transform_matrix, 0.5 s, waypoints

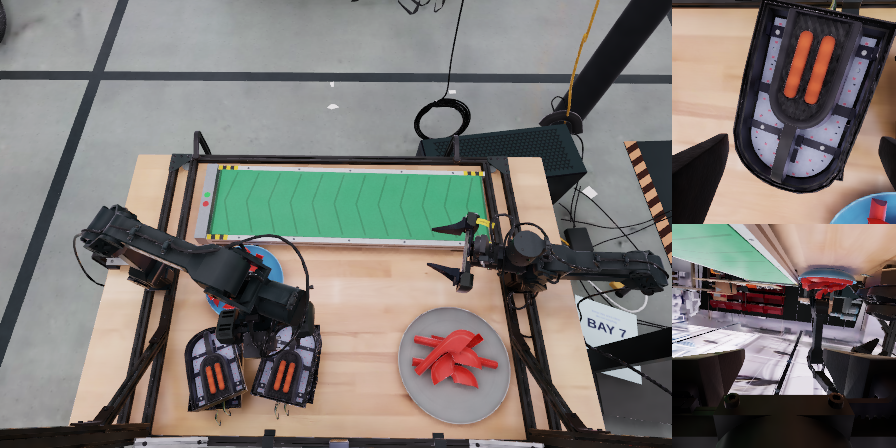R 39 -219 158, 20 97 -10, -98 19 -10, 80. L -181 120 218, -34 -19 -92, -7 98 -17, 80. Camera -299 3 1034, 41 1 -91, 1 -100 0
right matrix: 0.073 -0.976 0.205 0.039 -0.121 0.195 0.973 -0.219 -0.990 -0.096 -0.104 0.158; gripper: 0.080
left matrix: -0.939 -0.065 -0.338 -0.181 -0.001 0.982 -0.187 0.120 0.344 -0.175 -0.923 0.218; gripper: 0.080

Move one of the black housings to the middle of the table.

right matrix: 0.073 -0.976 0.205 0.040 -0.121 0.195 0.973 -0.219 -0.990 -0.096 -0.104 0.158
left matrix: -0.905 0.214 -0.368 -0.220 0.187 0.976 0.109 0.108 0.382 0.030 -0.923 0.185
